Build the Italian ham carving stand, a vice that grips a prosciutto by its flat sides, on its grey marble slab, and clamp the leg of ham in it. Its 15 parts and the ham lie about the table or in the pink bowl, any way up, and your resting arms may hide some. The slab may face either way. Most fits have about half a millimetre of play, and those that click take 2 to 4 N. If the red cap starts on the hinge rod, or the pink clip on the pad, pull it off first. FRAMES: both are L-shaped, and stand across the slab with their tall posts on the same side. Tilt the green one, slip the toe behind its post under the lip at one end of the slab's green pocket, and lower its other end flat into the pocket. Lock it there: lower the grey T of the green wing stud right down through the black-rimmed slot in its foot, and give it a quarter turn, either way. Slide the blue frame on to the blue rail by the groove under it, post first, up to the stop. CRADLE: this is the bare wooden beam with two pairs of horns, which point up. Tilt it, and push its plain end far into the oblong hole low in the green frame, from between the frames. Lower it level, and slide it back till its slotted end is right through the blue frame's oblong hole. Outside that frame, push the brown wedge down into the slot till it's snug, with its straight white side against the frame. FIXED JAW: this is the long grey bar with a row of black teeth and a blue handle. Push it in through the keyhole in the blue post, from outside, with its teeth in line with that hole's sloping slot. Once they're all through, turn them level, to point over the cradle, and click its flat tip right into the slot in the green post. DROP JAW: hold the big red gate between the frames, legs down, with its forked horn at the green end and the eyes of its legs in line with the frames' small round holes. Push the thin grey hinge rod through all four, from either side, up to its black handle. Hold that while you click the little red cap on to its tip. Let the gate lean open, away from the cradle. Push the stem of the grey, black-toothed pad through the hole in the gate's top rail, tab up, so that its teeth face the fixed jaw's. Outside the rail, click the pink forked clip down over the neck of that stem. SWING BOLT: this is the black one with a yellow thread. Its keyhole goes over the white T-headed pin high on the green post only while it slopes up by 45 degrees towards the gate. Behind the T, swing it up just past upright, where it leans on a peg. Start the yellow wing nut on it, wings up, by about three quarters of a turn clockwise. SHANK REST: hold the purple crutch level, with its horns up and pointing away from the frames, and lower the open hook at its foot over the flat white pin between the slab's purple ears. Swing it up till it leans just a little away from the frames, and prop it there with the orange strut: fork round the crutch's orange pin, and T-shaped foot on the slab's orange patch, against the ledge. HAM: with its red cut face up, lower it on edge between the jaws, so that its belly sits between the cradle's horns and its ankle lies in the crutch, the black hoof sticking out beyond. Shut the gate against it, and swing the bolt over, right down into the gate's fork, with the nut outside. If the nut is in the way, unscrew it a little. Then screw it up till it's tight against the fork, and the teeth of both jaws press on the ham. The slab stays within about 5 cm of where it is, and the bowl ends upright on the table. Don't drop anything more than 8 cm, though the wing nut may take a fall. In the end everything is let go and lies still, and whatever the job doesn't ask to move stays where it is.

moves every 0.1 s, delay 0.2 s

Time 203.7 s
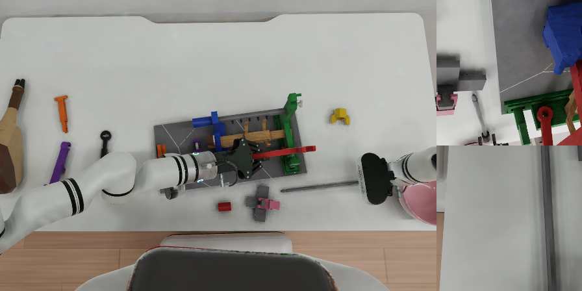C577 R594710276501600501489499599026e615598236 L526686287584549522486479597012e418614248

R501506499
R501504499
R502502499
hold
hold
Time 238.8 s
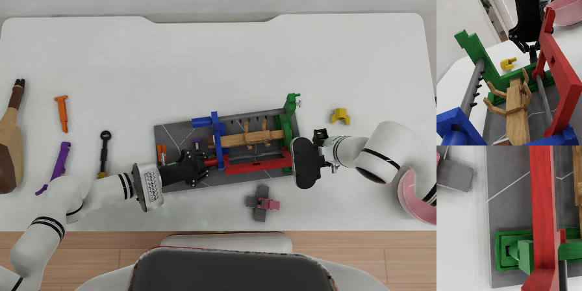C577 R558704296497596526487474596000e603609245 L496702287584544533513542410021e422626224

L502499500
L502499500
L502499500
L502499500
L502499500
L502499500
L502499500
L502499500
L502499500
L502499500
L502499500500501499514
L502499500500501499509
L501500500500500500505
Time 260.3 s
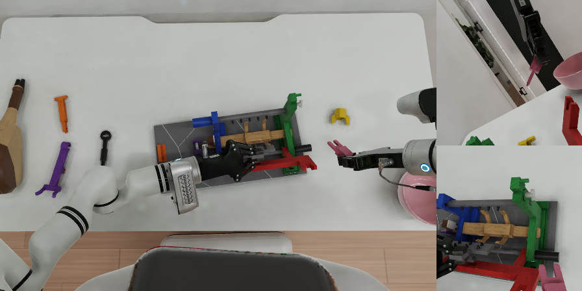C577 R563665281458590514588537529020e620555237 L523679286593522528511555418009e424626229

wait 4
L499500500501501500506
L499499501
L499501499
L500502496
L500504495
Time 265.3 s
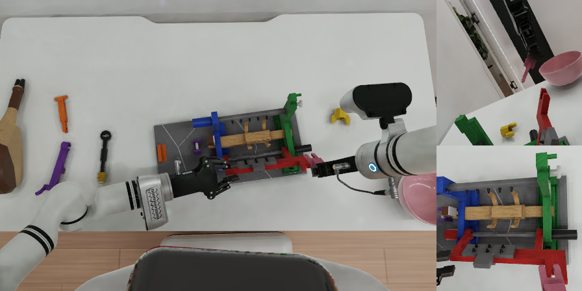C577 R548664274475597502595524518020e609553255 L507679277592528526510546412022e411621221

R470507489494499491490e461523537 L471503501490499505500
R470510489494498491490e459528531 L472505501491499505500
R471516488493500490490 L471507500489498505500
R470516488493500491490 L471508500489497505500
R474521495495500493490 L470510500489497505500
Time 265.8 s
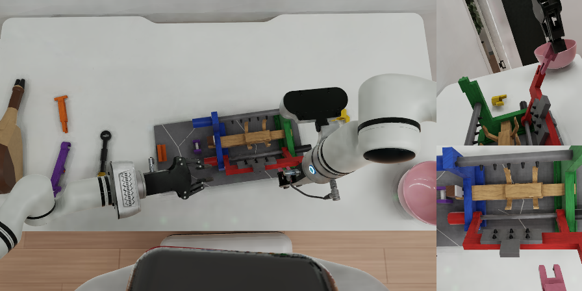C577 R534668269491599491598510515020e590562272 L493682277589540522511529405022e401613224

R480525502496500494490 L470512499489497505500
R484524505496500495490e471531505 L471513500491497505500
R490513502498501497490e486523501 L483508500495499503500
R497505499 L487507500496499502500
L488507500495498502500
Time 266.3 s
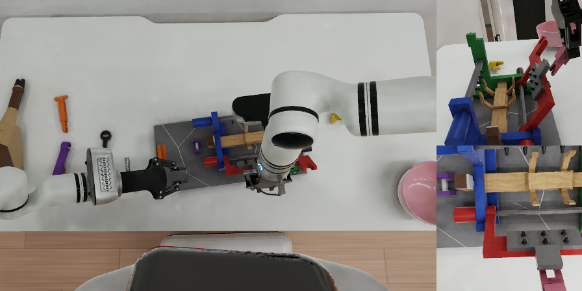C577 R524678268502599483599501514020e571573279 L479687276584551518514512402022e397607227

L486509500495498502500
L488506500496499502500
L491505500497498502500
Re502507499 L493504500498499501500
Re503507499 L493504499497499501500
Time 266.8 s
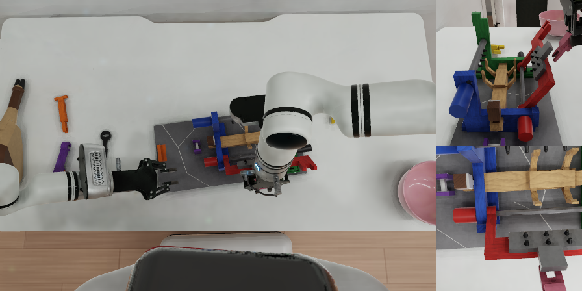C577 R523679268502599483599500513020e570576279 L474690276582555516516505401022e396605229

L493505499497499501500
L494504500498499501500
L495503501
L498501500
hold
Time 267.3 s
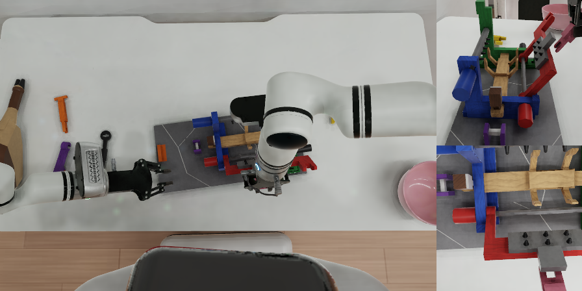C577 R523679268502599483599500513020e571577279 L471692275581557515518501402022e396605229

hold
hold
R499502501500499500504
R499504503
R500505504
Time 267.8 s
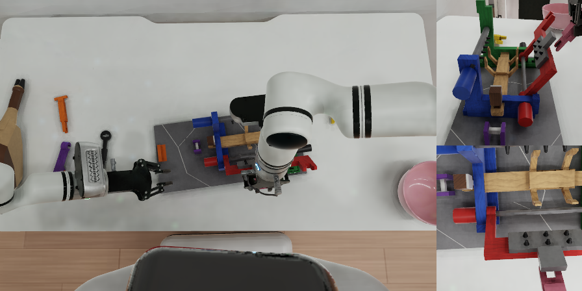C577 R523679268502599483599500513020e571577279 L470692275581557515518501402022e396605229

R500505504
R500503504
R500502505
R500503504
R499504503
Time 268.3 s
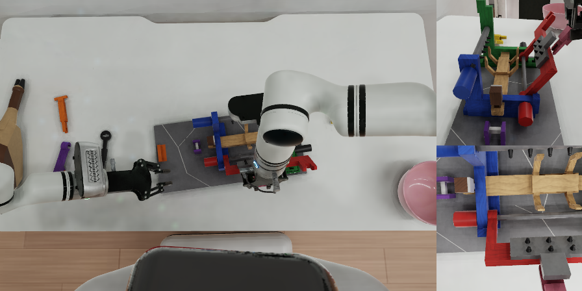C577 R523680270502599483599500514020e570579279 L470692275581557515518501402022e396605229

R499505503e502508499
R500505503e502508498
R500503502
hold
hold
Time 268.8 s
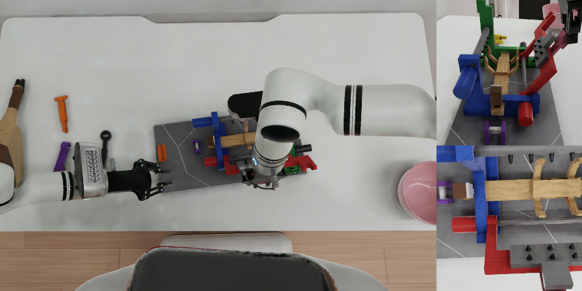C577 R523682271502599483599500514020e570581278 L470692275581557515518501402022e396605229

hold
R500502502
R499504504
R499505504
R499506504
R500506504
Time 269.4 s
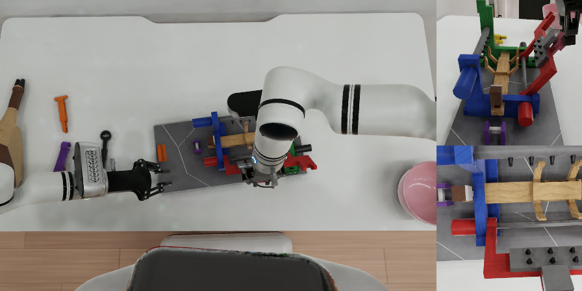C577 R523683272503599483599500514020e569582278 L470692275581557515518501402022e396605229

R500506504
R500504503
R500502502
R500502502
R500502503
